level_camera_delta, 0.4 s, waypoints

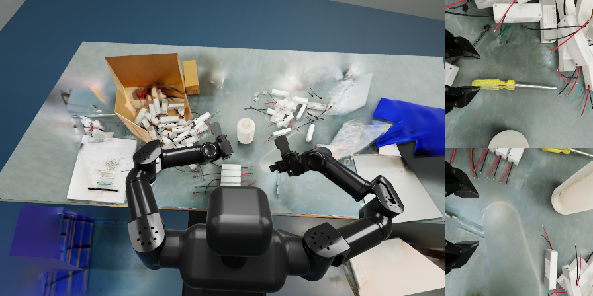R 286 1104 334, -10 96 25, 94 1 34, 69. L -1 1147 416, -7 98 19, 93 0 37, 43. Camera 1213, 1 93 36, 100 -1 0

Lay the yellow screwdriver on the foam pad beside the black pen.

R504499498500500499501 L511504504500500500501
